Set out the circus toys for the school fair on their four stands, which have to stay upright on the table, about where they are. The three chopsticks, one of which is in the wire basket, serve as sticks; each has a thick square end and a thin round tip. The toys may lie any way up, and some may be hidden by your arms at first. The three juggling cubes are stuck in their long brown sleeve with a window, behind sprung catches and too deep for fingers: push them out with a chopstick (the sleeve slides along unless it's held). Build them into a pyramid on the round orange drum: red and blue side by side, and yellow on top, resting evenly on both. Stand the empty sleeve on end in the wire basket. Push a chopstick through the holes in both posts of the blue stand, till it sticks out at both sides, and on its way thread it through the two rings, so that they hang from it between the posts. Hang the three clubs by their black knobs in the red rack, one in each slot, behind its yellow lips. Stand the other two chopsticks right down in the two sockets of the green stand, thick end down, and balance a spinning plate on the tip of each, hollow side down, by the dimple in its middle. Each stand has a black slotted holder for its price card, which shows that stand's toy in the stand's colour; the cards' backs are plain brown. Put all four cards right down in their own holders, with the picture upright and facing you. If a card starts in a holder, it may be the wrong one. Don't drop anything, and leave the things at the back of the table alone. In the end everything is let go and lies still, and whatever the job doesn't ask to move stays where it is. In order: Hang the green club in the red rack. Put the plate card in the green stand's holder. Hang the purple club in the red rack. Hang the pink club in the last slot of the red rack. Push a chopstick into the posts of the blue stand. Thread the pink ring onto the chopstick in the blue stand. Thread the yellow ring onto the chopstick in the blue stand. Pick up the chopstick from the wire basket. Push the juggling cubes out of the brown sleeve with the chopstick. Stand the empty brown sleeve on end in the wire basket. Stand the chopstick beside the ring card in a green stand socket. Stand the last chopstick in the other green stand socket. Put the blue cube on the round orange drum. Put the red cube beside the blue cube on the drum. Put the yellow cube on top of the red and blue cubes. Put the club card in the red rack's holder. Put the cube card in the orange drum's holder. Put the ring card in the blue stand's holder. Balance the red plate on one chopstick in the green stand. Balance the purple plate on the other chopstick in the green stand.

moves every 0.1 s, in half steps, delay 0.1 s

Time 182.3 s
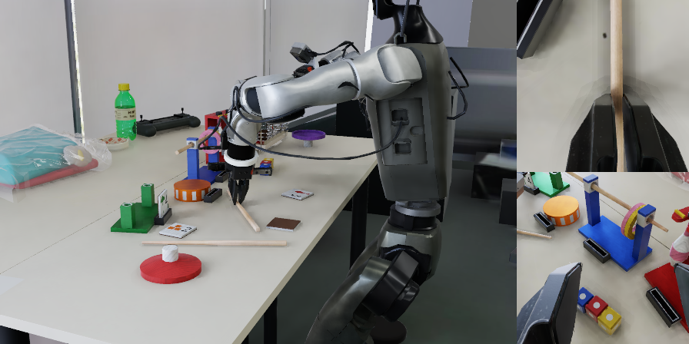C517 R508560608417533454452501588053e571567601 L486603535491596525597502525006e505542487

L506504497
L506504497
L506504497
L506504497
L506504497
L505504496
L506504497
R480496479 L506480497503498499495
R458490457500496500500 L507456495506496501495
R463490460 L506458501506496501495
R461496459e485492503 L500458507513494510495
R453498454503498499500e479494500 L498458508519492516495
R441492434500494500500 L499454506524490519495
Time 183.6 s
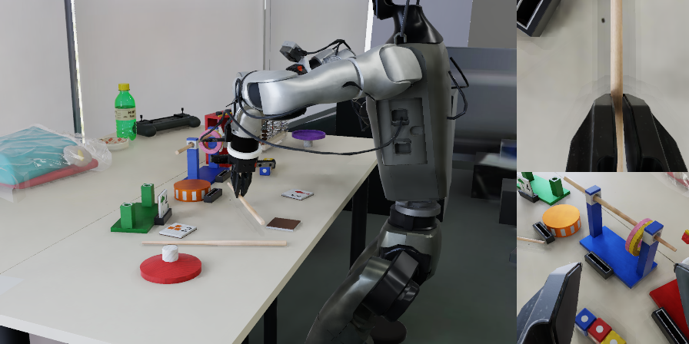C517 R501559602418534454451500587053e567567601 L487598532488596527596504529006e506540484

R460494454 L498464511518494513495
R462502455498496499500 L498462511518494513495
R454504452 L496458507521492515495
R442502441 L496452502524490519495
R461504463 L498462508518494513495
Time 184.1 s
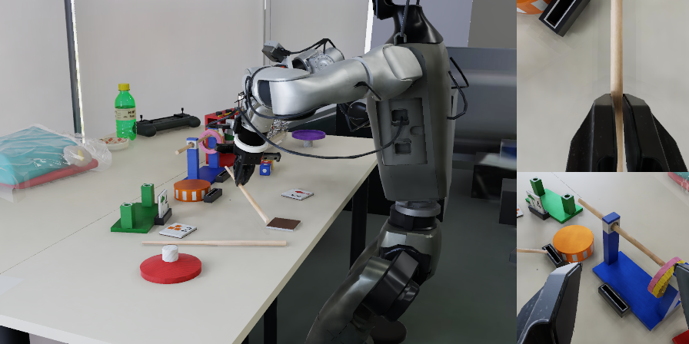C517 R490558590420532450448501585053e559567598 L487591531476590537593510536006e510538476

R461508463503500499500 L495460509518494513495
R451510457 L492458502519492516495
R440510444503496502500 L490450497524488519495
R459506462 L495460504518494513495
R459510462 L492458507519494516495
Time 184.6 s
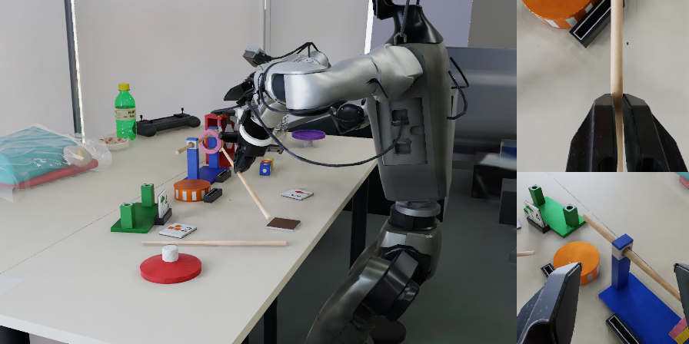C517 R481560580420533449447501585053e551567592 L487584530465582546589514543006e516535469

R451512453 L489456503520492517495
R440516440502496501500 L485450498524488519495
R460510461 L486460504517492515495
R460512461 L484460504517494515495
R451516453505498503500 L479458500519492516495
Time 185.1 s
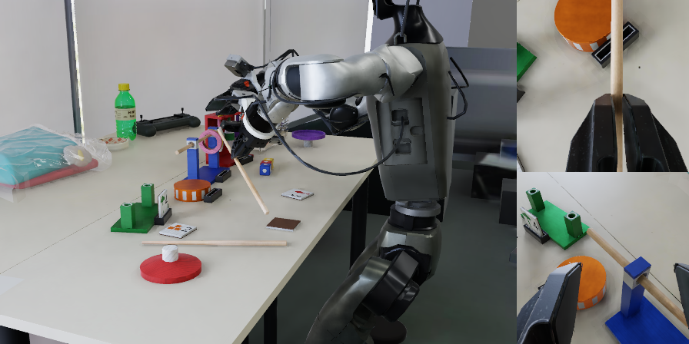C517 R471564571421534449446501584053e545566586 L485577529454572553585517551006e521532465

R442520441505496503500 L477450496521488519495
R460512461505496503500 L483460502516492516495
R461514459505496503500 L474452501521490519495
R455516451504494505500 L463442497525488524495
R464510458504494505500 L447430495531484530495
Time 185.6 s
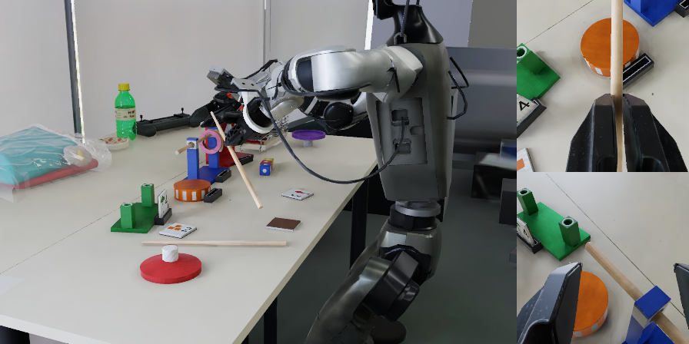C517 R462570563422535448445501583053e541565581 L481570528443560557579518559006e524529462

R484500477504496505500 L442426501533484531495
R494490490504498505500 L433428500535482532495
R495486488504496505500 L428432497532480533495
R496486486504496505500 L425436498532480533495
R496486486504496505500 L423440497530480531495
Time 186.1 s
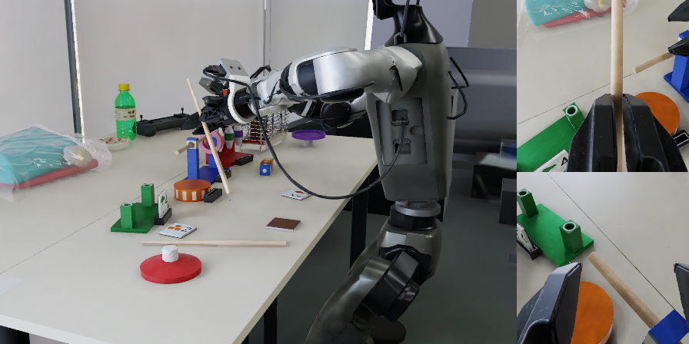C517 R459572560422535447444500583053e539563578 L469558529427532560567516573006e525530462

R497488489 L446456494519486523495e486538508
R498490492 L446460494519484523495e484542512
R499494495 L437450498523482527495
R499496497 L427448499529480533495
L431456495528480532495
